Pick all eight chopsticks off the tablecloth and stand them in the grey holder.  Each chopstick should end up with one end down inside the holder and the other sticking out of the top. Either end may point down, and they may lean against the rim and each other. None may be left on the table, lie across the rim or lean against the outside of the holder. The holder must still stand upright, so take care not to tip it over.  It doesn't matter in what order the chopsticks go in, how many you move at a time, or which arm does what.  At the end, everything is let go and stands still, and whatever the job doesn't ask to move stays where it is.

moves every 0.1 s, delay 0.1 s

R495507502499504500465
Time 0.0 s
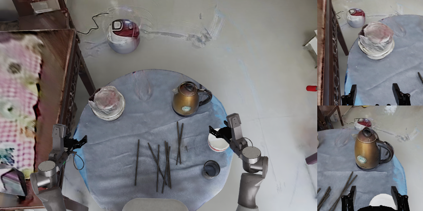C562 R564772367471555578594501534070e572765241 L401776357518559579598497479070e410766231

R489514503498507499465
R479520504496509499476
R476522505496511499493
R473523506495511500500
R473524506494511501500
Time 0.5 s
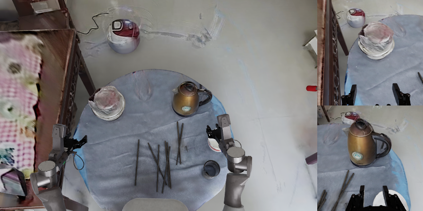C562 R559781368486561578598500517036e561768242 L401776357518559579598497479070e410766231

R474524507494510501500
R473524507494510501500
R474524507492509500500
R473525506491507501500e473497517
R474524507491506501500e479496520
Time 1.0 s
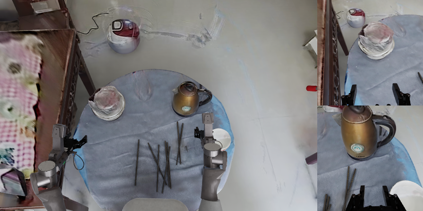C562 R548794371501570571600500499035e542769247 L401776357518559579598497479070e410766231

R475525507490505501500
R474524507488504502500
R475523507487503502500
R484512506492501501500
R494502503497499500500
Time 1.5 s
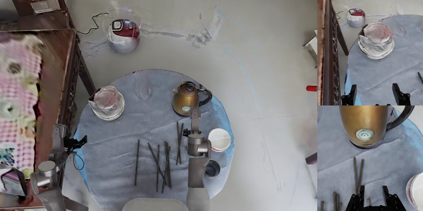C562 R537807373505582557600501490035e533766257 L401776357518559579598497479070e410766231

R500498501
hold
hold
hold
R498500501500500500500e500500501
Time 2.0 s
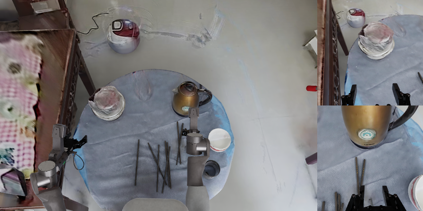C562 R537807374505583556600501491035e533766258 L401776357518559579598497479070e410766231

R493502504500499501500e502500504
R485503507500497502500e505499508
R481505510499496502500e507499512
R477507512498495502500e509498516
R476510513497495502500e511497519
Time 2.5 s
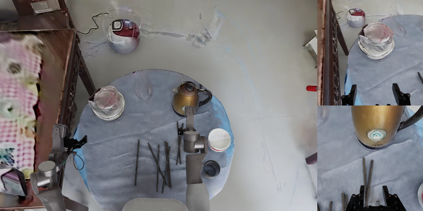C562 R530809376500584555600504495035e535766262 L401776357518559579598497479070e410766231

R477512512496496501500e512496520
R479515509495497501500e513495521
R483517507494497501500e514494522
R490520504493498499500e515493522
R496521501492499498500e515492522
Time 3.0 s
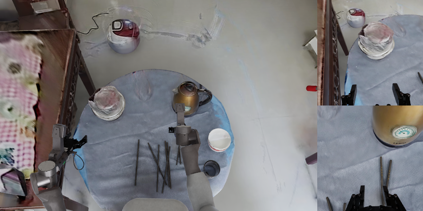C562 R518817380493588546600508500035e541763272 L401776357518559579598497479070e410766231

R502521498491500498500e515491522
R510520497491502497500e514490521
R515519497491503496500e513490520
R517517495491504496500e512490518
R519514495492504496500e511491515
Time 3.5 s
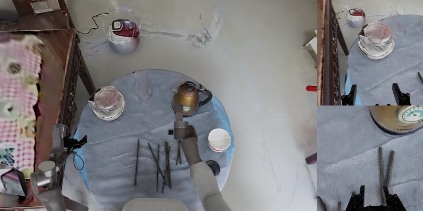C562 R520827377497595531600505496035e547759282 L401776357518559579598497479070e410766231

R518510496494503497500e509492512
R515507497495503498500e507494508
R511504498497502498500e504496505
R505501500e502499502
hold
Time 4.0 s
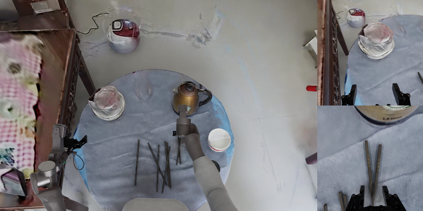C562 R526832375502598522600500491035e550756286 L401776357518559579598497479070e410766231

hold
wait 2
R501503500
R501506500
R501506500
R501505500e511496505
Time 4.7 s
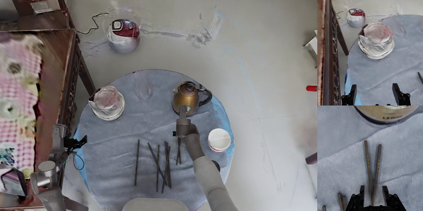C562 R526833375502598522600500490035e551755287 L401776357518559579598497479070e410766231

R501506501e512495505
R505505501
R502505500
R500506500
R501505500
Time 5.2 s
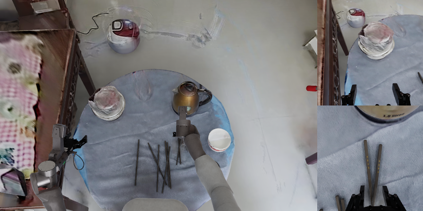C562 R526836375502597522600500490035e554754288 L401776357518559579598497479070e410766231

R501505500e508496504
R500505501e509495505
R504504501
R501505501501499500500
R500506500
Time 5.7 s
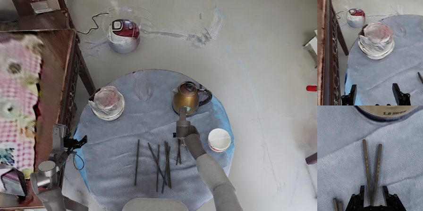C562 R527838375502597522600500491035e555753290 L401776357518559579598497479070e410766231

R501506499
R501505499
R500504500
R499504500
R500500500
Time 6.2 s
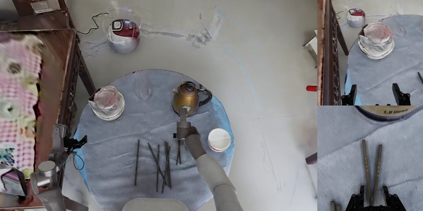C562 R527840376502597523600500491035e556752290 L401776357518559579598497479070e410766231

R500500500
hold
hold
hold
hold
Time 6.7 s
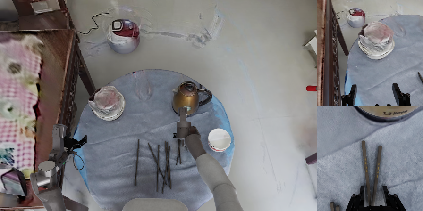C562 R527840376502597523600500491035e555752291 L401776357518559579598497479070e410766231

R497501500500500500485
R496502500500500500485
R497504500500500500481
R500505500500500500489
R502504499499500500483
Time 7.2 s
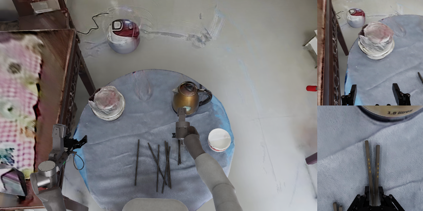C562 R525841376501597523600501491015e554752291 L401776357518559579598497479070e410766231

R504503499499500499488
R503502499500500499492
R502502498500500499493
R502502498500500499493
R502502498
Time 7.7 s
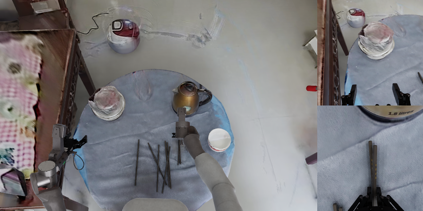C562 R526841377501597523600501491008e554752291 L401776357518559579598497479070e410766231

R502502498
R502502498
R502502498
R502502498
R502502498
R502502498
R502502498
R502500498499497500493
R502499498499494500493
R502499499500495500493
R501499500500496500493
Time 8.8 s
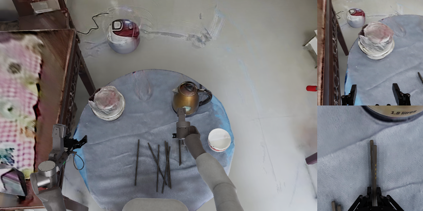C562 R526841376500597523600501496008e555752291 L401776357518559579598497479070e410766231

R499500500500498500514
R499500501
R499501501
R500500500
R500500500
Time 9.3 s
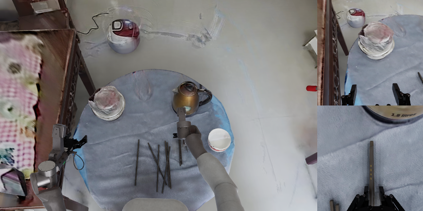C562 R527841376500597523600500498020e557751292 L401776357518559579598497479070e410766231

hold
hold
hold
R497499500
R494498500
R494499500
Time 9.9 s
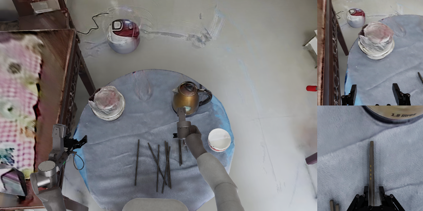C562 R527841376501597523600500498021e556751292 L401776357518559579598497479070e410766231

R495499500
R497499501
R497499501
R497499501
R497499501
R497499501
R497499501
R498499501
R496497501
R494496501
R494497501
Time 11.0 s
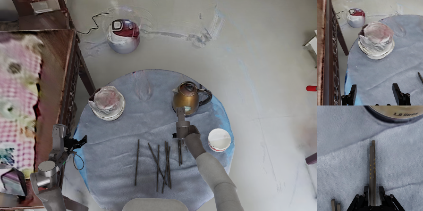C562 R526840376501597522600500498021e556751292 L401776357518559579598497479070e410766231

R495498501
R498499501500500500479
R499499501500500500479
R499499502500500500489
R499499502500500500489
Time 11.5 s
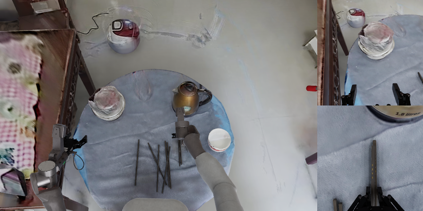C562 R525840376501597522600500498012e555751292 L401776357518559579598497479070e410766231

R499499501500500500489
R499498501
R499499501
R498499501
R498499501
R499499501
hold
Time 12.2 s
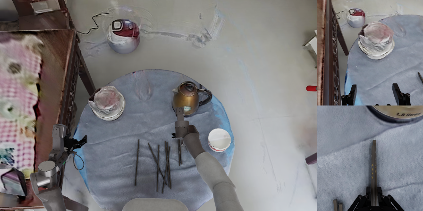C562 R525840376501598522600499498012e555751292 L401776357518559579598497479070e410766231

hold
R500499501501500500508
hold
hold
R501501498
hold
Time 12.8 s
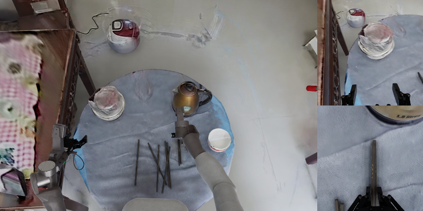C562 R525840376501597523600500498012e555751292 L401776357518559579598497479070e410766231

R500501500
R500502500
R500502500
R500503500
R500503500
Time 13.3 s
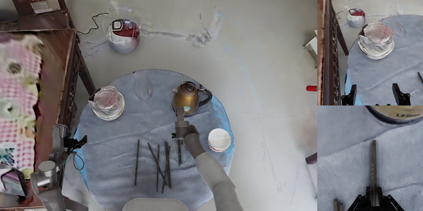C562 R525840376501597523600500498012e555751292 L401776357518559579598497479070e410766231

R500502499
R500502498
R500502498
R500502498
R500502498
R500502498
R500502498
R500505498
R500508498
R500507497
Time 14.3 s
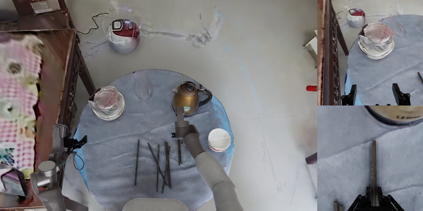C562 R525840377501597524600500498012e555751292 L401776357518559579598497479070e410766231

R501507495498500500509
R501506495
R501505495
R501505494
R501505494
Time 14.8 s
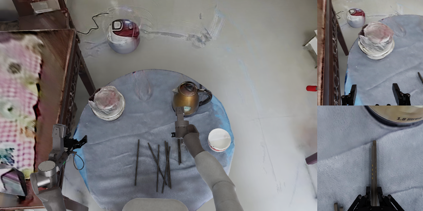C562 R525841378500597524600500498013e554750293 L401776357518559579598497479070e410766231

R501505494
R501505494
R501505494499500500490
R501505495
R501505495499500500489
R501505495498500500489
R501505495498500500489
R501504495
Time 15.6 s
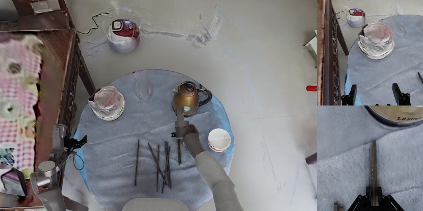C562 R525841378500597524600500498012e554750293 L401776357518559579598497479070e410766231

R501503495
R501497495
R501491495
R501484496
R502480495
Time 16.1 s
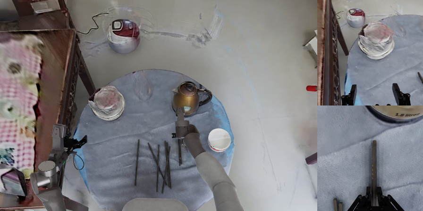C562 R525839376501598522600499498011e555751292 L401776357518559579598497479070e410766231

R501487496e512502495
R500496499e508499500
R502499501
R500497503
R500498502
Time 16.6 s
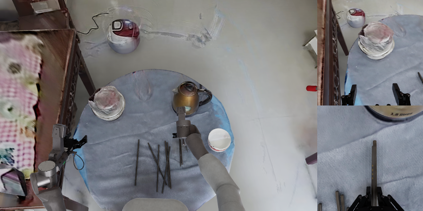C562 R526835374500598522600500498011e559752290 L401776357518559579598497479070e410766231

R499498502
R499498501
R499498501
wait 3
R502484500503500500490
R504468500505501500490
R509456497512502501490
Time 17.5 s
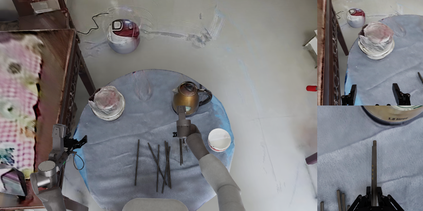C562 R526830375501597524600499498011e561753288 L401776357518559579598497479070e410766231

R513451494517503501490
R517454488519503500490e543508464
R515458486519503500490e542502465
R517463483519502499490
R515464482519502499490
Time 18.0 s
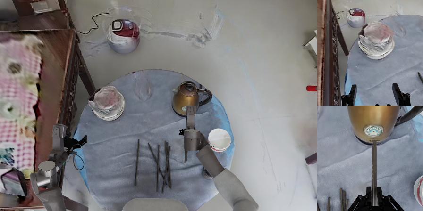C562 R533806373503585553600502492011e577757273 L401776357518559579598497479070e410766231

R515466480518503499490
R514467478518503499490
R514470476518503499490
R514471474518503499490e520494458
R515474472518503498490e519491457
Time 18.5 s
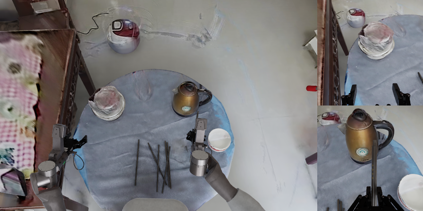C562 R541786365508560579599504487011e591754256 L401776357518559579598497479070e410766231

R517477469518503499490
R519482469515503498490
R520486470513503498490
R523490473512502498490
R525494475510502498490
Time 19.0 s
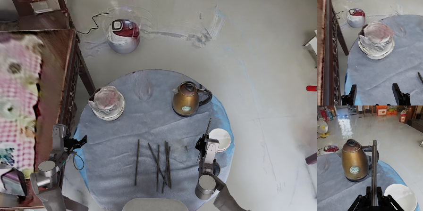C562 R551773353515532593598507482011e601747239 L401776357518559579598497479070e410766231

R516499484505501498490e507488480
R514501487503501498490e504490483
R517500488503501499490
R518500488503501499490
R512500492
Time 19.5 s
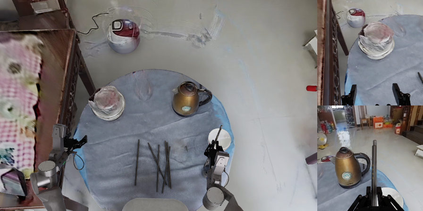C562 R561771346518522596598507480011e606739231 L401776357518559579598497479070e410766231

R509501493502500499490
R509500494e502494491
R509502494e501495491
R509502495501501500490
R507501496
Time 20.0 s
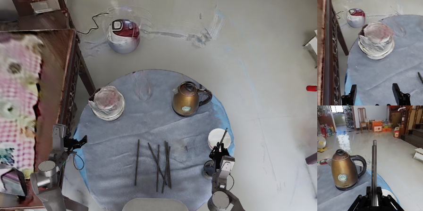C562 R565770343519518597598507480011e609734228 L401776357518559579598497479070e410766231

R506502496
R506501496501500499490
R505501496
R503502498
R501502499
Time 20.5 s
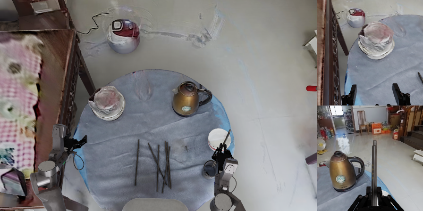C562 R568770342519516597598507480011e610732227 L401776357518559579598497479070e410766231

hold
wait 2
R500510498
R499519497
R498528496
R498531496
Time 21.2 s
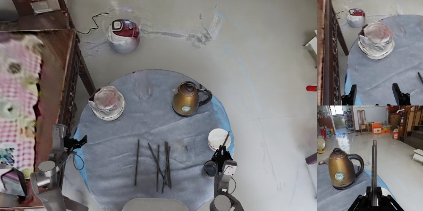C562 R568775341519516597598506480011e608734226 L401776357518559579598497479070e410766231

R498534495
R498533495
R499521497
R499517498
R498516499
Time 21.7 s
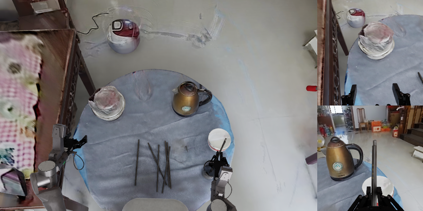C562 R567789339519517597598506479011e603741224 L401776357518559579598497479070e410766231

R498518498
R499512499
R499510499
R499508499
R499508499
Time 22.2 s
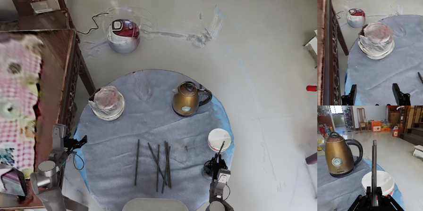C562 R567796338519517597598506479011e600744224 L401776357518559579598497479070e410766231

R499507500
R498507500
R498506500
R499505500
R499503500500500500517
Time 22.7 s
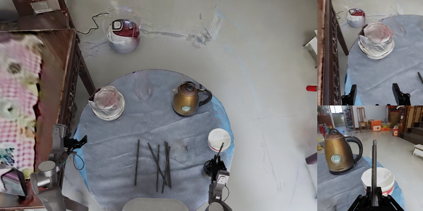C562 R567799337519517597598506479011e598745224 L401776357518559579598497479070e410766231

R499501501500500500517
R499500501500500501514
hold
hold
hold
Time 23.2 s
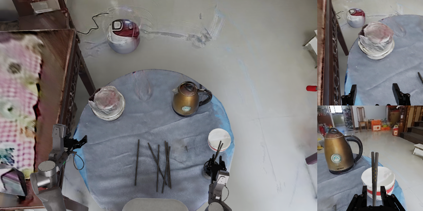C562 R567800337519517597598507479026e598745223 L401776357518559579598497479070e410766231

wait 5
R498499491497500500500
R496498482494499500500
R490501475489498501500
R485503473485498502500
R476505482484498502540
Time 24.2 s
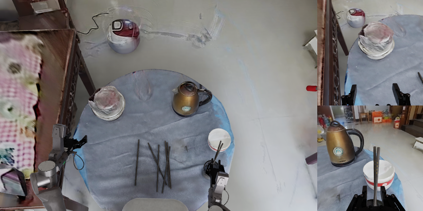C562 R564800330518528594598506480026e601742222 L401776357518559579598497479070e410766231

R471508491484498502540
R468509500486498503532
R468507506488499503513
R468508509489499502500
R468508511490499502500
